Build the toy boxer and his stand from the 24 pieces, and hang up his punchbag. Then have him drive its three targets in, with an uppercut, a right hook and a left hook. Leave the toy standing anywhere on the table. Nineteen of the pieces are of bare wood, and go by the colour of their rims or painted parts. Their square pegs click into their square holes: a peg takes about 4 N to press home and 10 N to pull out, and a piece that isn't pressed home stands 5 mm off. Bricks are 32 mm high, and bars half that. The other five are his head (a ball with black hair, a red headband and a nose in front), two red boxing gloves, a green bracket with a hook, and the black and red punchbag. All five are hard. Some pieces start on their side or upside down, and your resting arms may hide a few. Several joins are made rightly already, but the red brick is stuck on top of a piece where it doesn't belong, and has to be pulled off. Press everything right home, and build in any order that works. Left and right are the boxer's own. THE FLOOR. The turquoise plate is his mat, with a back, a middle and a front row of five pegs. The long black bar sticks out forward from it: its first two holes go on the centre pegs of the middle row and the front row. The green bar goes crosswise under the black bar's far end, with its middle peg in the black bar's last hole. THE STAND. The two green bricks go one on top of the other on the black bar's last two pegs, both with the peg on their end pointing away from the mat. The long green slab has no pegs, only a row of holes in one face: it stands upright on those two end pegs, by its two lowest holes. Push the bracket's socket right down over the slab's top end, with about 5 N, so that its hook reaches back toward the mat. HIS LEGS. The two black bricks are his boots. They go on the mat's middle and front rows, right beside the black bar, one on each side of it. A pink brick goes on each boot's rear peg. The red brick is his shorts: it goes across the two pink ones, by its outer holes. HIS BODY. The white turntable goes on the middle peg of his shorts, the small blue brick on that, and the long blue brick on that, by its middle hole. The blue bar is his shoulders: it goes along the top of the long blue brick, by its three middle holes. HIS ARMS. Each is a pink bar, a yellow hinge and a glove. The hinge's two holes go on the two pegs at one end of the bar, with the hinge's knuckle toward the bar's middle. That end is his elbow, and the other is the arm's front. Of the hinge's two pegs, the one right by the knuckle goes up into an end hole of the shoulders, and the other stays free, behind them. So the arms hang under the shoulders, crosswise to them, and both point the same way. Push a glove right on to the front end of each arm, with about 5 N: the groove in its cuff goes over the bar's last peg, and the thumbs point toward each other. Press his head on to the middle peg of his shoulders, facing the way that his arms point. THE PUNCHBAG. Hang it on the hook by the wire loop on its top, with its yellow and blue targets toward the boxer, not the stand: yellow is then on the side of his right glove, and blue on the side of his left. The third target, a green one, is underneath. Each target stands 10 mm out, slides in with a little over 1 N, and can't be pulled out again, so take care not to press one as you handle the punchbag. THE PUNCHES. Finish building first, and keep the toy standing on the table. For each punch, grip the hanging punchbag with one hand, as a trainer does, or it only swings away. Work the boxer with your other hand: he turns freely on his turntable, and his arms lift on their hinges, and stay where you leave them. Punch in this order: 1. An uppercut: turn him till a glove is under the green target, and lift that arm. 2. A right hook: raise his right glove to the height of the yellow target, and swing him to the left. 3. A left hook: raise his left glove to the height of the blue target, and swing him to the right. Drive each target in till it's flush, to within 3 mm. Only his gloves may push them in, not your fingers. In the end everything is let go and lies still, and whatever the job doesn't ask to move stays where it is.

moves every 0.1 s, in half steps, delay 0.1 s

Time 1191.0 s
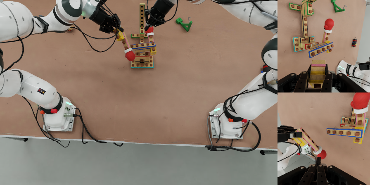C570 R507694407446578470582557501000e619622336 L474707413567574492574433494032e370620323

R448552513464524458500 L470534458596574533490
R442560515460528452500 L472534462592576535490
R434574517457530446500 L474534468588578539490
R430584519457530444500 L476534472586580541490
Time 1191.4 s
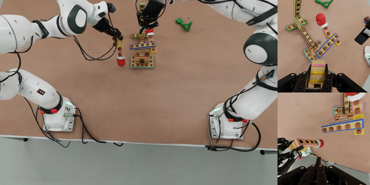C570 R499701407454579459589540478000e608628345 L472713408553584506568461438032e368621315

R434594521463528446500 L480534478582582543490
R438600521469524450500 L482534480578584545490
R456592518478518458500 L482534484575586549490
R472580516486512466500 L484534488571588553490
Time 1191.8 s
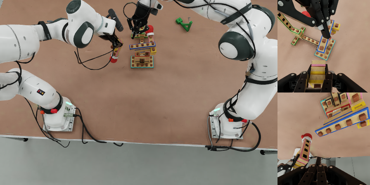C570 R490714408465578448590513459000e595639357 L472720405539590520537505407032e369622312

R486560512494506476500 L484536494567588557490
R498542508498504484500 L486536500563588561490
R504526504502500488500 L488540504559588563490
R506518502504500490500 L494542504553588567490
